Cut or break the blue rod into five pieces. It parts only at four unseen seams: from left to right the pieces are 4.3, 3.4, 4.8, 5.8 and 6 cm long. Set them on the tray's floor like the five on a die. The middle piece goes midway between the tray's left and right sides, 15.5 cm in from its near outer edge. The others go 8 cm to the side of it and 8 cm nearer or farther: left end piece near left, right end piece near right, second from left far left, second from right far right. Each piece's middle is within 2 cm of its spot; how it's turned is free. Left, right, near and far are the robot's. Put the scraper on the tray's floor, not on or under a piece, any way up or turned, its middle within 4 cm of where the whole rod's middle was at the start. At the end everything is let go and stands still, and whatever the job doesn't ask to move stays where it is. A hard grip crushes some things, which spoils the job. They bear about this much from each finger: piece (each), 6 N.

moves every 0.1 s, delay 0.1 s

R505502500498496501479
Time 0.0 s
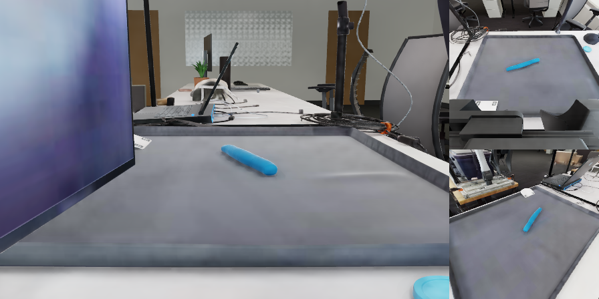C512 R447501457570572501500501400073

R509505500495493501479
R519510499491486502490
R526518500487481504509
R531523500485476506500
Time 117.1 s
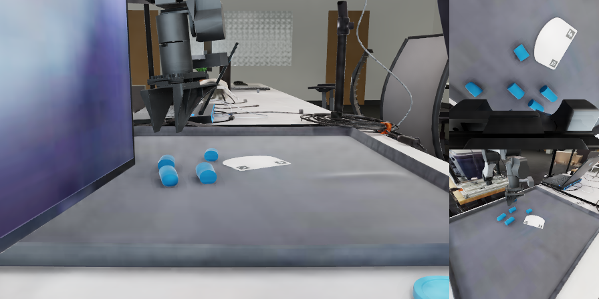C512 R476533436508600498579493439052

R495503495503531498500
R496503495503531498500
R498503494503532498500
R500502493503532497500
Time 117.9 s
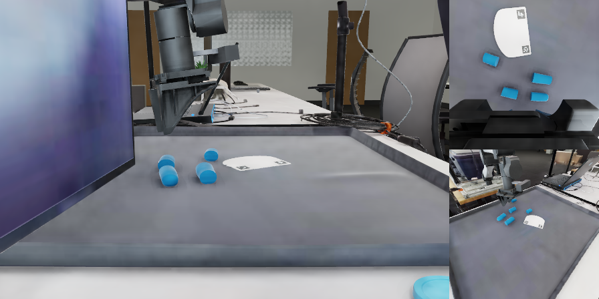C512 R475533432512599498532494405052

R497503494504531499500
R498503493505531499500
R500502493505531498500
R501502493505531498500
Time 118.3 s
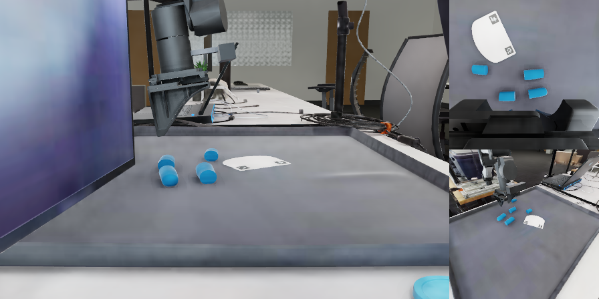C512 R474533430512599498504497400052

R502503494505531498500
R504503495506531498500
R504502495506531498500
R503501495506531498500
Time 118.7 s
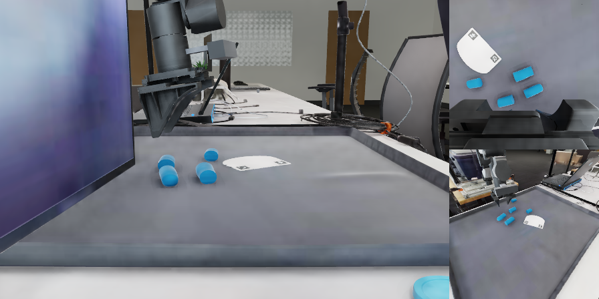C512 R474533428514599498475501403052

R501502495506531499500
R501503495506531499500
R502503494506531499500
R503503494506531499500
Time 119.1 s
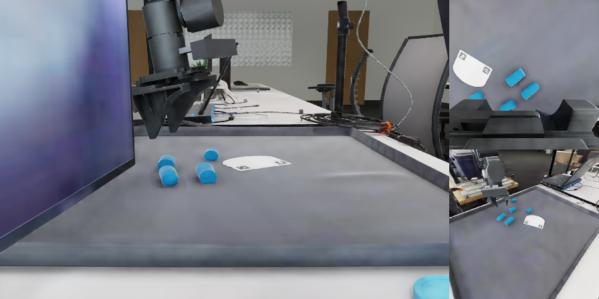C512 R474533427515599498449506414052

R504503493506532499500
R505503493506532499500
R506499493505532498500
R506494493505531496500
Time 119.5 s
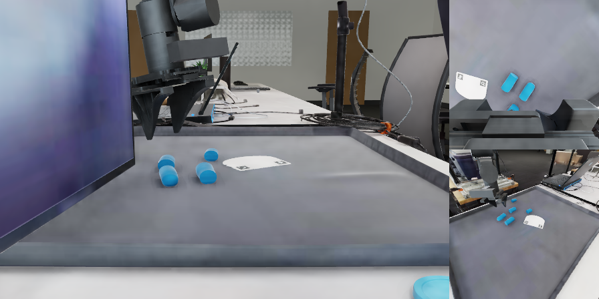C512 R475533425516599498427510433052

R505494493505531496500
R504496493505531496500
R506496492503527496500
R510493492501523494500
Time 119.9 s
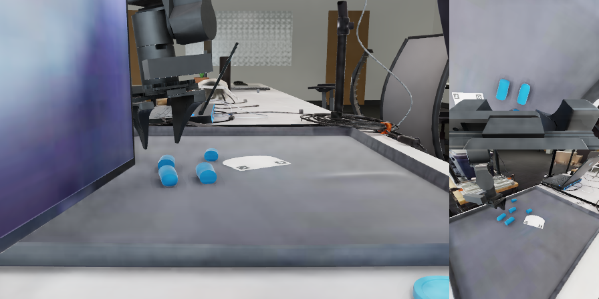C512 R474537425511599500410509457052

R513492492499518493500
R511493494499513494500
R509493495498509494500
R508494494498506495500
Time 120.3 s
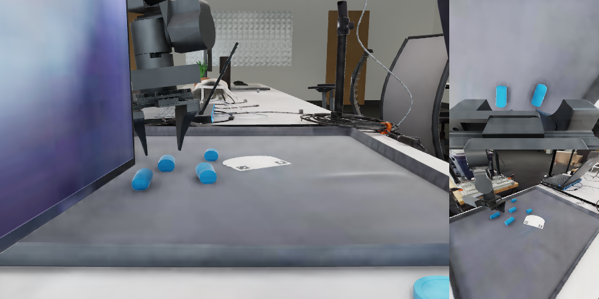C512 R475539424511599500405510471052

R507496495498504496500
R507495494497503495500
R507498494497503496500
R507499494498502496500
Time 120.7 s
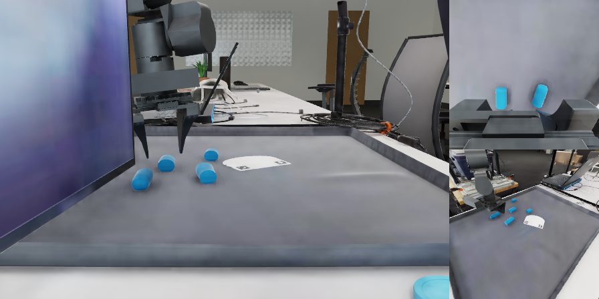C512 R476541424510599500404510473052

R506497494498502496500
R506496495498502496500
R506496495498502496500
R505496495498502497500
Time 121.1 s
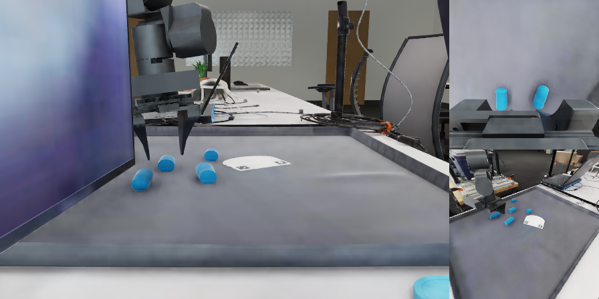C512 R476541424511599500404511473052

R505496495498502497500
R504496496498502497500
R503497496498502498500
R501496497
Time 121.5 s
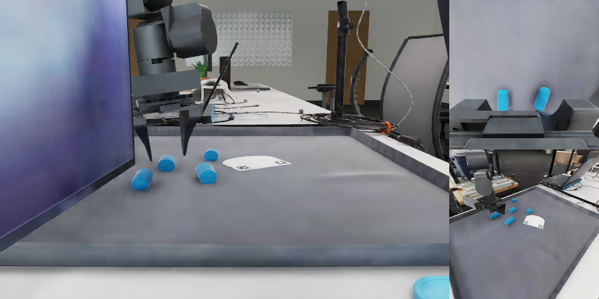C512 R477541424512599499404512474052

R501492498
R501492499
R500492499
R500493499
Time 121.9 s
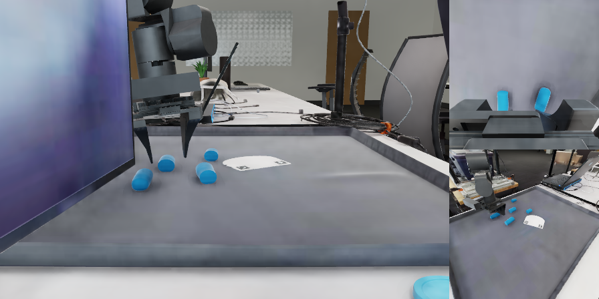C512 R478542423513599499404512475052

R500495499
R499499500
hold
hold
